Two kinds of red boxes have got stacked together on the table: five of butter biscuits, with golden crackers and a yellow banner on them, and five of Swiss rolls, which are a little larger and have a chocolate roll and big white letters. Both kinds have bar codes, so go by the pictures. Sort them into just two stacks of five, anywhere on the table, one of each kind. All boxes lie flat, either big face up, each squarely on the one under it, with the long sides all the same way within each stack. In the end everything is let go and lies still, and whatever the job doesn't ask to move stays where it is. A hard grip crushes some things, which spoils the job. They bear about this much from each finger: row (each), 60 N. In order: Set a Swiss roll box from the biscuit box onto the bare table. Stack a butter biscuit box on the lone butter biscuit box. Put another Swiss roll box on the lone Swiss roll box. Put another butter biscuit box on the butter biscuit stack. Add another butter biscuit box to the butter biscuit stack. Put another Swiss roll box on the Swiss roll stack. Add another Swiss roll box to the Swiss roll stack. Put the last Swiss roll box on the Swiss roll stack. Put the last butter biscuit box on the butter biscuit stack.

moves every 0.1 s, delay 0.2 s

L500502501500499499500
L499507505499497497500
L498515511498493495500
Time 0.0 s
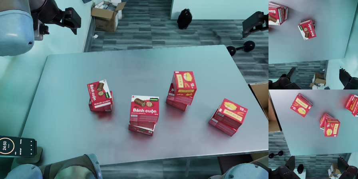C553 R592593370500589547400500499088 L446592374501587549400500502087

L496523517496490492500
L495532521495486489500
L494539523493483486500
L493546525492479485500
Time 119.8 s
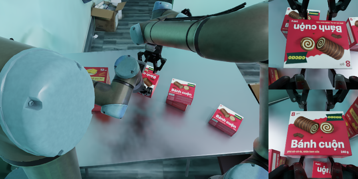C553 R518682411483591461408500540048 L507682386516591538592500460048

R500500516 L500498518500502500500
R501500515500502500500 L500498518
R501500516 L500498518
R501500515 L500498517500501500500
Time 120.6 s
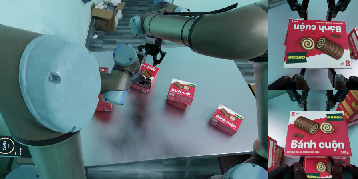C553 R518681423482591462410500543048 L506681398518591538590500457048

R500501515 L500498518501502499500
R501500516500502500500 L500498518
R500501516 L500498518501502499500
R500501515 L500498518
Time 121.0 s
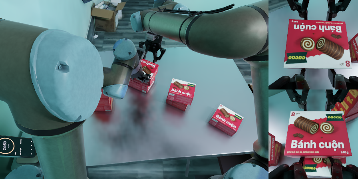C553 R518681428481591463411500545048 L506681404519591537589500455048

R500502515499501500500 L500499518500502500500
R501502515500502500500 L500500518
R501502515 L499500518500502500500
R500502515500502500500 L499500517
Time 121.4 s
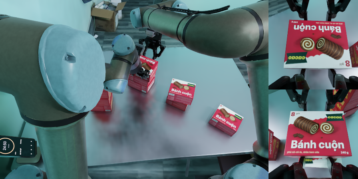C553 R519681434481591463411500546048 L506681410520591538588500453048

R500506512 L500504514
R500511508 L500508511
R500512503 L500510506
R499511502 L500508504
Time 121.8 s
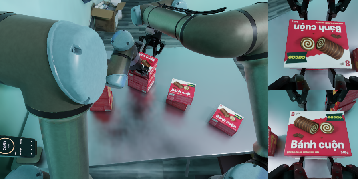C553 R519682439480591463412500548048 L506682415520591537588500452048

R500508500 L501505502
R500507499 L500505501
R501505500 L499502499
R501504501 L499501498
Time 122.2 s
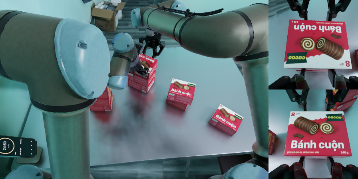C553 R519685440480591464412500548048 L506685417520591537588500452048

R503500506 L496497494
R506496510 L494494490
R506491510 L494489490
R505489507 L497486493
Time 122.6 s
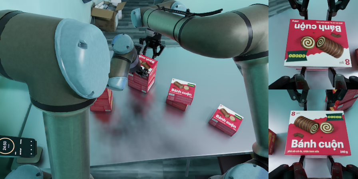C553 R519685441480591463412500548048 L505685415520591537588500452048

R503486505 L498483496
R503485505 L497483496
R503484505 L497483495
R503483505 L497483495
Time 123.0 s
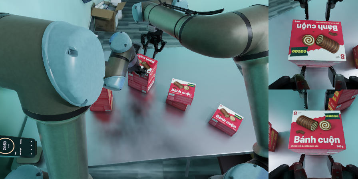C553 R521681444480591463412500548048 L504681413520591537588500452048

R503482505 L498483495
R503483505 L498484496
R502482505 L498484496
R503482505 L498483496
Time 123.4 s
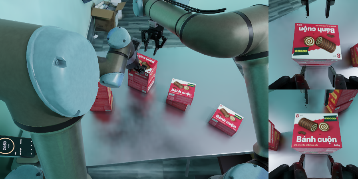C553 R522676445480591463412500548048 L503675411520591537588500452048

R503482505 L497482496
R503482505 L498482497
R502482505 L498482497
R503483504 L498482497
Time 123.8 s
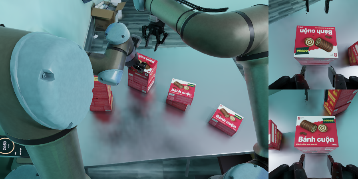C553 R523670446480591463412500548048 L502670410520591537588500452048

R503483505 L498482496
R503484504 L497482497
R502489504 L499488498
R502496502 L499493500
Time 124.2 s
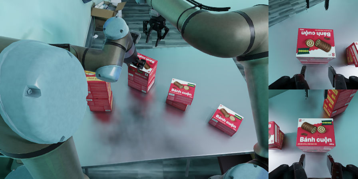C553 R523664448480591463412500548048 L501664408520591537588500452048

hold
hold
hold
hold
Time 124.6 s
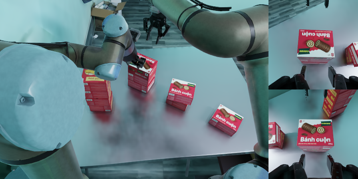C553 R524661449480591463412500548048 L501661408520591537588500452048

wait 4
L506503498
L523511495499499500500
L546523489498497501500
L568535481498495501500
L581543470499493501500
L588548461500493500500
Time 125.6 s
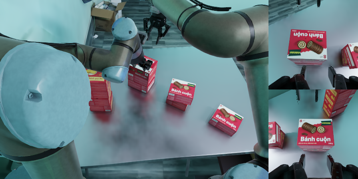C553 R524662449480591463412500548048 L511666406519591537589500454048

L586548454500493500500
L577545453501494500500
L560537457501495500500
L539526470501496500500
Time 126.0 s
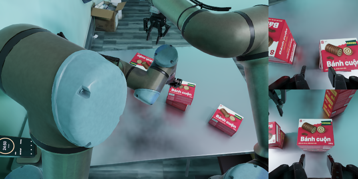C553 R524662449480591463412500548048 L541682392516591538592500462048

L517512485
L504504496
hold
hold
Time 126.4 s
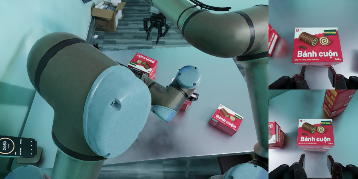C553 R524662449480591463412500548048 L554689382515591540594500466048

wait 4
R503502498
R512509494
R526518487500498500500
R540524479501496500500
R549530470501494500500
R555534461501494500500
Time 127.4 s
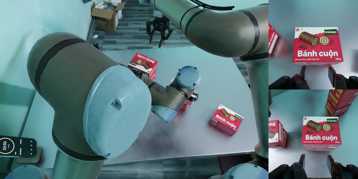C553 R530666446480591462412501547048 L554690382514591540594500466048

R558536454500494500500
R557535449500494500500
R553533447500494500500
R545527450500495500500
